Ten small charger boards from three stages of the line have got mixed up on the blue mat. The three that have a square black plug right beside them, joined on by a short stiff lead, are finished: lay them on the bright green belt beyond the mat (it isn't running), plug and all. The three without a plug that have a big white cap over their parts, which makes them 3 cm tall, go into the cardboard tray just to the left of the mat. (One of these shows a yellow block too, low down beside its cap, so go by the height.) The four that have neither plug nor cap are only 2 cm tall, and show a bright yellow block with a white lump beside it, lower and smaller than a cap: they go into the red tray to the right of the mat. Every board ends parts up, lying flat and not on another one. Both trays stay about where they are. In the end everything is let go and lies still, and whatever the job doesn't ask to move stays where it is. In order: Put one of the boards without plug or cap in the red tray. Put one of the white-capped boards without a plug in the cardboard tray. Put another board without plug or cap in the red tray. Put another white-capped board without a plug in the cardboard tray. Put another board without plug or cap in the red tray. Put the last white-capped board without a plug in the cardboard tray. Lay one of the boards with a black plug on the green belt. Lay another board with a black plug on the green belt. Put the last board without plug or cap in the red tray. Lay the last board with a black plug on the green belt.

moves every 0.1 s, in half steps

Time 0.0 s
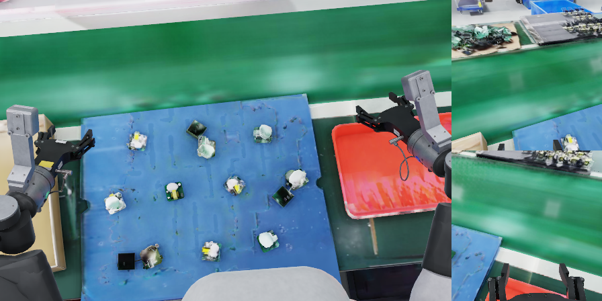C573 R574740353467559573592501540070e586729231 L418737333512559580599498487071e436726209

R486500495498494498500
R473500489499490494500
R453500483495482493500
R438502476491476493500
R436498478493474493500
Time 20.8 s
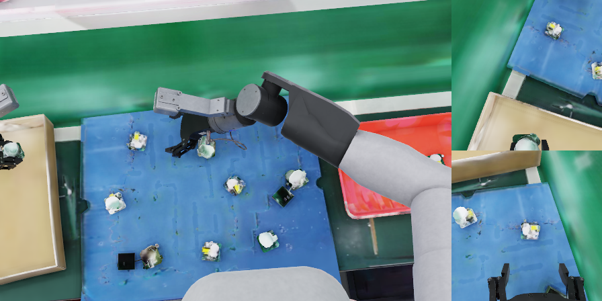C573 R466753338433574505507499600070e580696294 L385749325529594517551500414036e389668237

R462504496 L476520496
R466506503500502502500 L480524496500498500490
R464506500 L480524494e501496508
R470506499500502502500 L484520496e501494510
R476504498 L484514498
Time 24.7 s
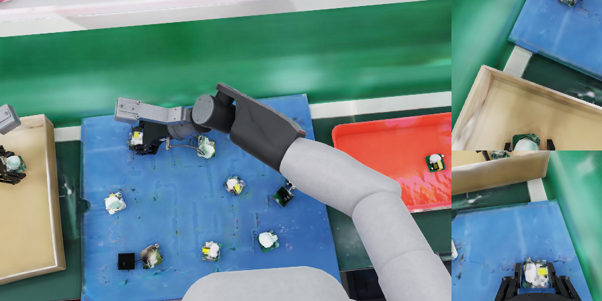C573 R445767340430572504506500600036e555700292 L379769323529594518552500415053e392674244

R500500500500500500465
R500490500 L498488500
R500478500 L500476500
R502462502 L498462500
R503456506 L500456500
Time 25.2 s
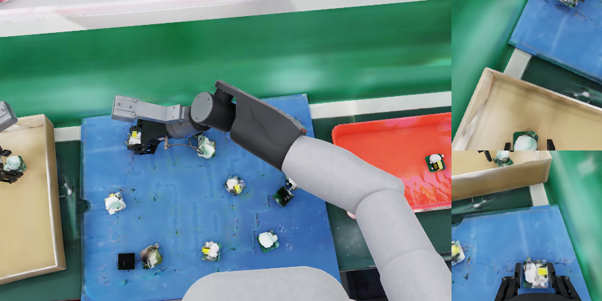C573 R444762339430572504506500600036e556699293 L379764323529594517553499415053e391672243

R503470506 L500470502
R501488506 L500488502
R504500504
R504500504
R502500504
R502500504
R502500504
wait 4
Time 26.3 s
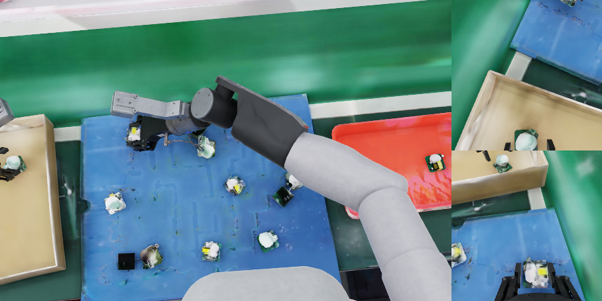C573 R445760339430572504506500600036e558698294 L379761323529594518552500415053e391670241

R508488501 L502486500500500500517
R516476500 L504472498500500500517
R540470500 L516454498502500500511
R560472500 L529446493
R572482499 L543450488500504500500
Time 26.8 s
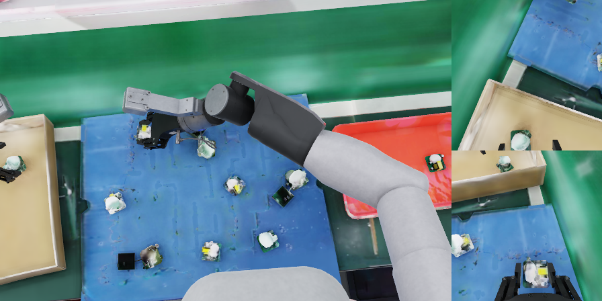C573 R453754339430571504506499600036e567698295 L383752322529594517553500415069e389667236

R575490495 L554458487
R577498494 L562472484
R577502495 L564484482
R577504494 L566494480502504498500
R575502493 L568498481
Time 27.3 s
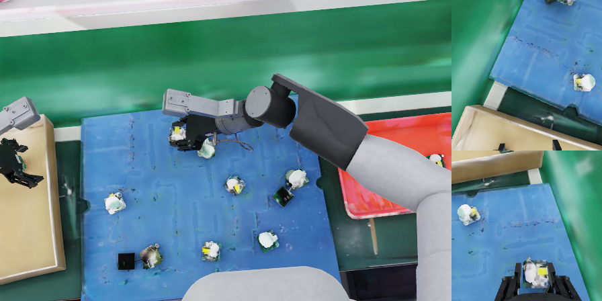C573 R471753338430572505506499600036e585698292 L398747318529594517551500414069e387663227

R575502493 L566502478
R575502495e559504474 L569502477500504500500
R577504494e557504469 L569502477
R577504494 L568502479
R577504494 L568502479498504500500
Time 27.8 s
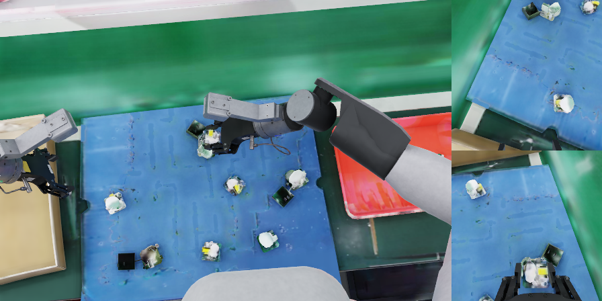C573 R489753336430571504506500600036e600697286 L415747313529594517550500413069e386662223

R577502495 L569502477
R577502494 L569502477
R577502494 L569504477500504500500
R577504494 L569504477
R575504493 L569502477
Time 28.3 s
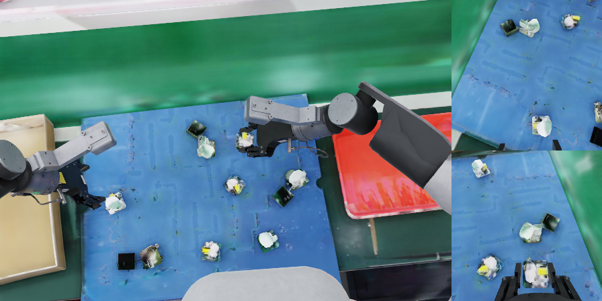C573 R508753335430571504506499600036e612693279 L431747308529594516548500412069e386662222

R577504494e542490464 L569502477500504498500
R577502494e540490462 L571502477
R577504494 L571502477498504500500
R577504494 L573502477
R577504494 L572502481500506498500
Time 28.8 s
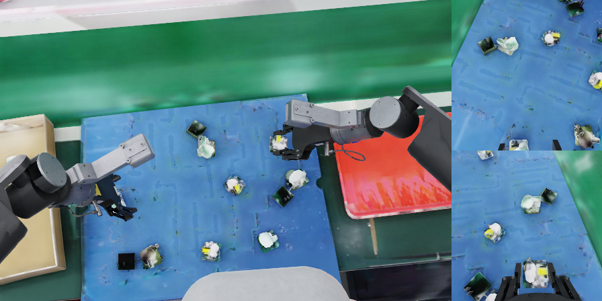C573 R526753334430571504506499600036e622688270 L448747302530594516546500411069e387664225

R577502494 L572502479
R577502492 L571502477
R579504494 L573500477
R579504494 L571500477500504500500
R577504494 L571500477500506500500e511534533
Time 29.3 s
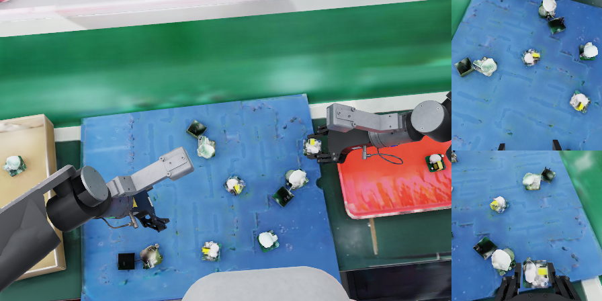C573 R544753332430571504505499600036e629682263 L464747297530594515545501411069e388668232

R577504494 L573502477e513538535
R579504494 L575502477
R579504494 L573502477500506498500
R579502494e512488475 L573500477500506498500
R577502494e512488477 L573500475
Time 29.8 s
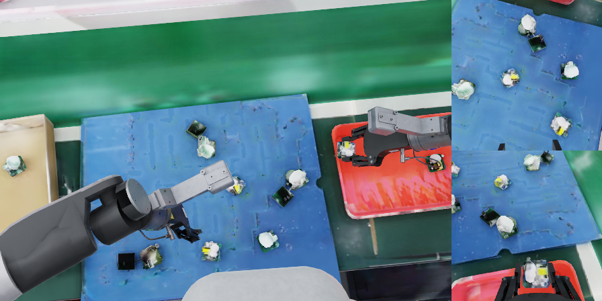C573 R562753331430571504505499600036e633677258 L481747292530594515543500410069e393677242

R577506494 L575500477
R577506492 L573500477500506498500
R577504494 L568500479500506500500
R577502494 L568502479e540516562
R577502494 L570502481502504500500
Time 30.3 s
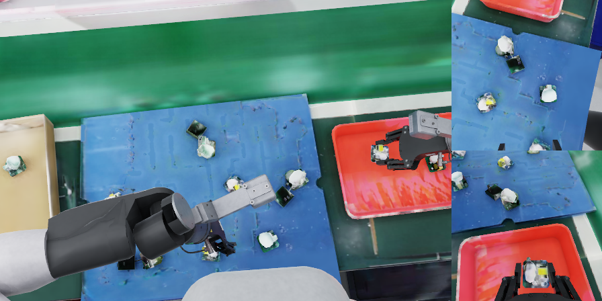C573 R580753329430571504505499600036e635674254 L498747287531594514541500409069e401683256

R577506494 L568510483500504500500
R571508495 L562516480
R549506497 L542514486500502500500e530490543
R537510496 L529518489e522478538
R533514495 L520522498
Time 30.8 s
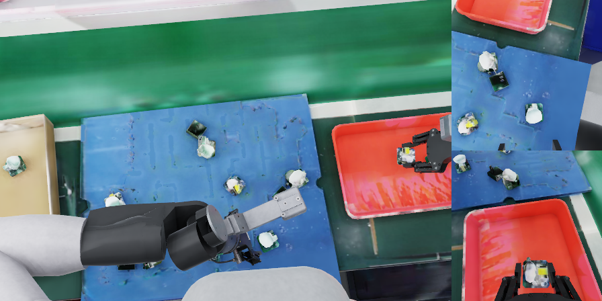C573 R594754329430572505506499600036e635673254 L510750283531594514540500408069e410684267

R531516495 L520524496500502500500
R522514496 L519520494e518484526
R519512496 L517516492e517472530
R513512495 L508512501
R507512495 L504514502
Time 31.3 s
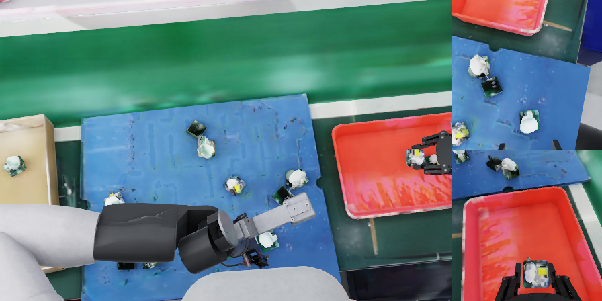C573 R599757329430572505506499600036e634675255 L514754282532594513539500408069e414682271

R505514494 L502514500
R505514494 L504516496e510480517
R507514495 L504516496e512474521
R505512494 L500510502
R502508496e499494506 L500506502
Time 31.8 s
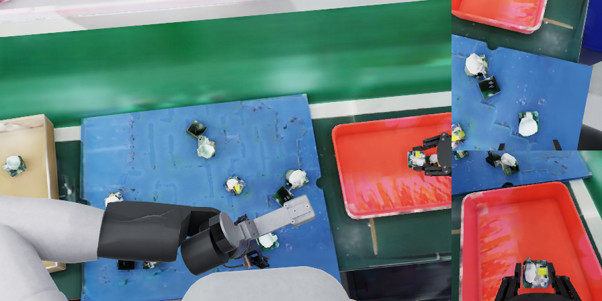C573 R600759328430571505506499600036e634676255 L514757282532594513539500408069e415680274

R500506496e499492506
hold
R504498500
hold
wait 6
R500510500 L514510503
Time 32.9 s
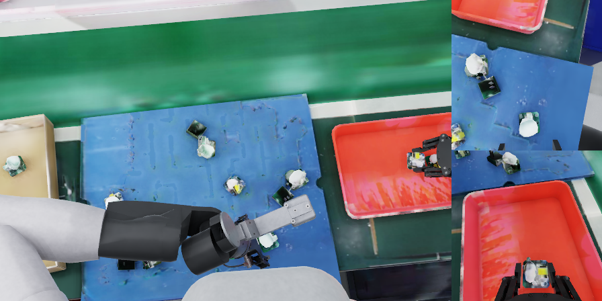C573 R601760328430572505506500600036e634676256 L515758282532594513539500408069e416680274

R500518500 L525520509500496500500
R498524498 L527528509
R498526496 L526530505498496500500
R498530498 L520534504
R498532498 L514536503e523512510
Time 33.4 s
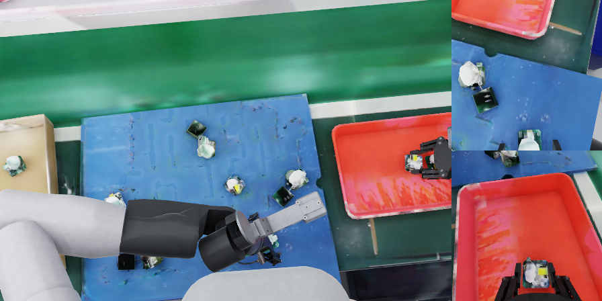C573 R601765328430572505506499600036e632678258 L521764284532594514542499409069e422684276

R496526498 L506530501e515506508
R498520498 L500522500
R498512498500498498519 L500510500500500502460
R498508498500498498519e499494506 L500504498500500502460
R496502498500500500516 L500500500500500500460
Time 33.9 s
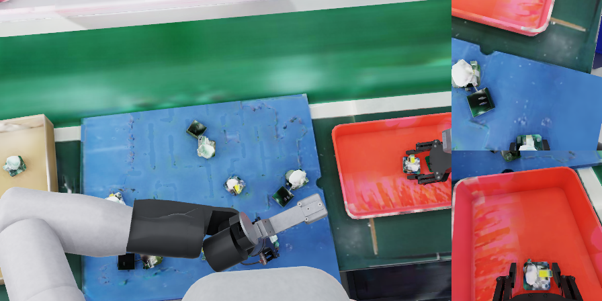C573 R600769328431572505506499600052e631680259 L522768285531594514541500409038e424685277

L498500500500500500461
L498500500500500500464
L498500500500500500464
L498500500500498500464
R500490500 L498488500
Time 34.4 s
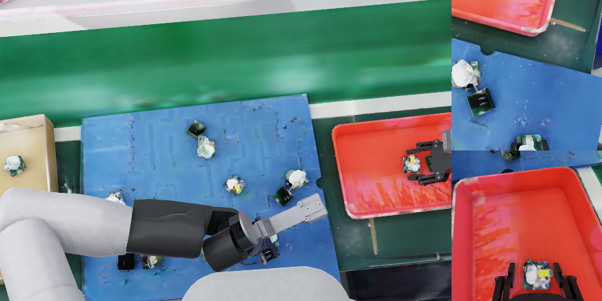C573 R600768328431572505506499600053e632679259 L522768284531594514542499409036e424685277

R500478500 L498476500
R502464500 L500462502
R502456500 L500456502
R502470502 L500470502
R500488502 L500488504
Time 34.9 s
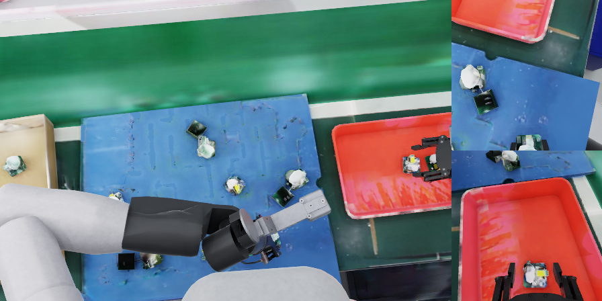C573 R601761328431572505506499600053e634675257 L522761284531594514542499409037e423683278

hold
hold
hold
hold
R496488498500500500517 L496484500
R492478495498500500517 L494470499
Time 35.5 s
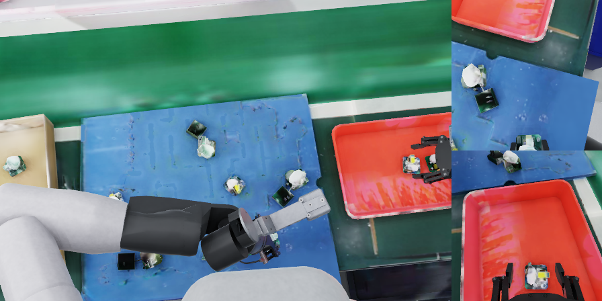C573 R600760327431572504506500600064e634673256 L521759284531594513542499409037e422681278

R479472492500500498511 L479454506
R463470484500498496500 L465446509502502500490
R454476477501498494500 L451452511
R452482475 L443462510e443448470
R451490471498498496500 L433478511e440450460
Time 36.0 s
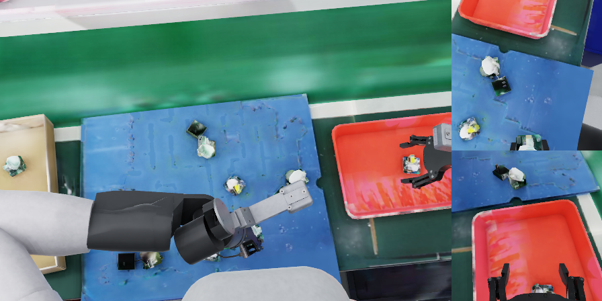C573 R590754324433574505506499600070e637666251 L510749286531594513541499409037e412672273

R451498469499498494500 L428488513502502500490
R449500471499498494500 L427496511
R449502469499500494500 L427498509
R449502471501500494500 L427500509
R449502469499498494500 L427500507500500502490e456460439
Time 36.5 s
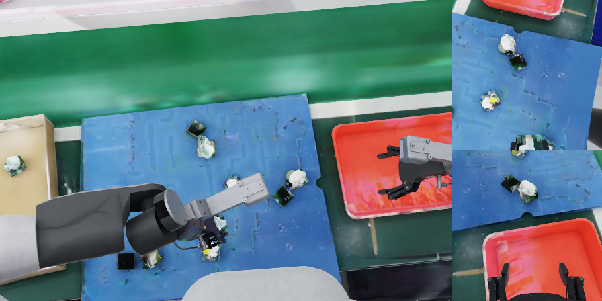C573 R577754317438578505506499600070e638662247 L493748289531594513539500408037e398665258

R449502471 L427500507e462460440
R446500473498498496500 L427500511
R449502471499500494500 L427500511500500500490
R446500473501498494500 L427500511
R448500473501498494500 L426500513
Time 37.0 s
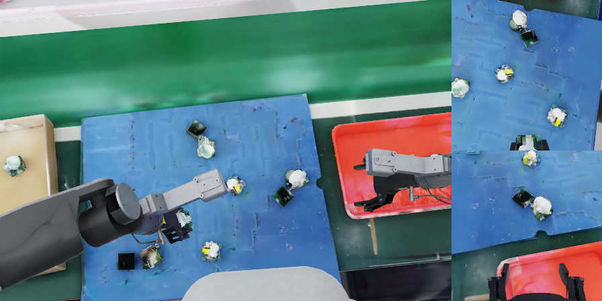C573 R565754311442582504506500600070e638662247 L475747291531594513537500407037e390658242

R446500473500498496500 L426500513
R442500472500498496500 L426500513500500500490
R442500472498498496500 L426500513
R442500472498498496500 L426500513
R442498476500498496500 L426500513
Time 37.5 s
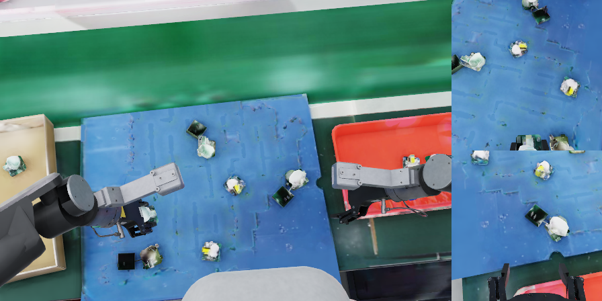C573 R552754304447585503506500600070e637665249 L457747293531594512536500407037e387657227

R442498476500498496500 L426500513500500500490
R440498476 L426500513
R440498474500498496500 L426500513
R442498472 L427502511
R440496474500498498500 L427502511
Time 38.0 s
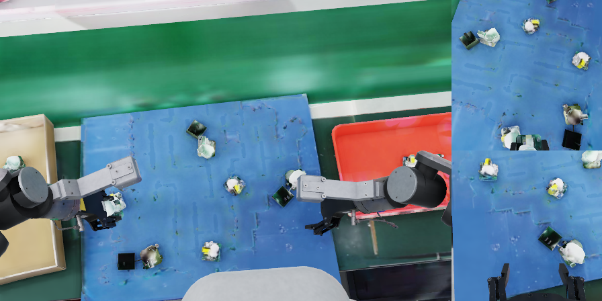C573 R539754299451587503506500600070e635672254 L439747296532594512535500406037e386658218

R442498472500498496500 L427502511500500500490
R438498472500498496500 L426500513
R438498472500498496500e473560528 L424500513
R438498472498498498500e469562527 L424500513
R439498470498498498500 L427500511500500500490
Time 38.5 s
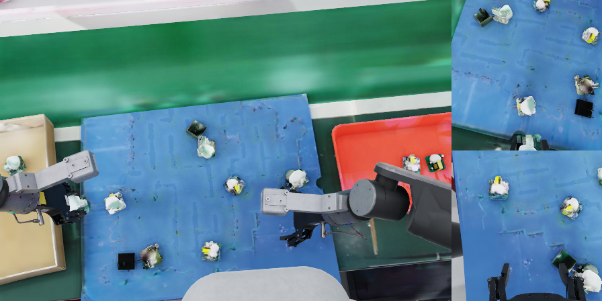C573 R526754293456590503507499600070e629684261 L422747298532594512534500406037e386659214

R441498470 L427500511
R439498470500498498500 L424500513
R441500470498498496500 L424500513500500502490
R437498468498496498500 L427500511
R439498470498498498500 L429500511
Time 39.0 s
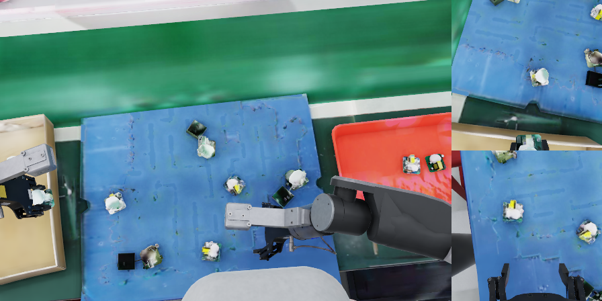C573 R513754285459591502507501600070e618694271 L403747301532594512533500406037e386658216

R444498476501498494500e445468591 L427502511500502500490
R447500485505496492500e437472584 L429512509
R449500489505496494500 L433518507
R465500491 L458516502e500510518
R471504489 L470520501e500512516
